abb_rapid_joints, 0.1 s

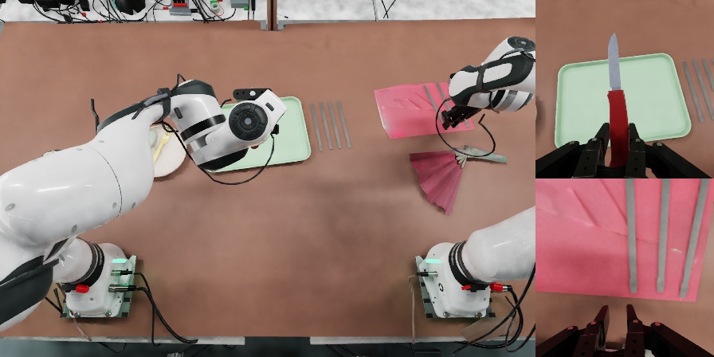R joints 4 14 -13 -139 5 151 -27, 469 -606 64, -5 -2 -100, 24 -97 0, 25. L joints -134 22 76 -130 5 148 -66, 362 56 217, 46 1 -89, 1 -100 -1, 27. Camera -97 12 1028, 36 1 -93, 0 -100 -1
T_ROB_R: MoveAbsJ [3.7,14.2,-12.8,-139.5,5.3,150.5,-26.9], vmax, fine, tool0;
T_ROB_R: g_MoveTo 24.7;
T_ROB_L: MoveAbsJ [-134.2,22.1,75.9,-129.7,4.6,148.3,-66.3], vmax, fine, tool0;
T_ROB_L: g_MoveTo 27.0;

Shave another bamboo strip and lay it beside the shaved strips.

T_ROB_R: MoveAbsJ [1.5,16.2,-11.9,-139.0,8.6,153.6,-30.6], vmax, fine, tool0;
T_ROB_R: g_MoveTo 24.5;
T_ROB_L: g_MoveTo 0.0;
